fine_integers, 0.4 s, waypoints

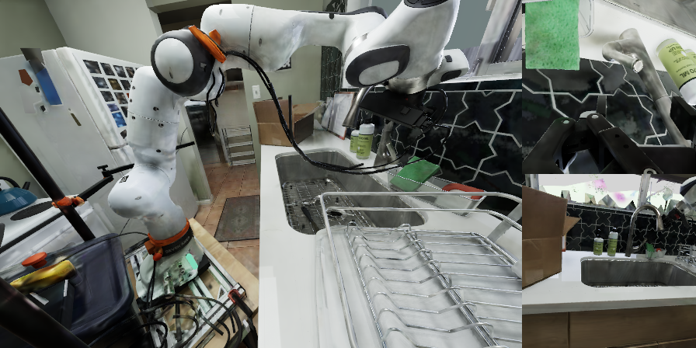R 646 -463 480, 64 9 -76, 24 92 32, 64. Camera -50 -553 627, 59 68 -43, 70 -70 -13
64553,-46300,47983,4489,24126,2890,6389

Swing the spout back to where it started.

56942,-38485,57722,5684,24538,-466,7778
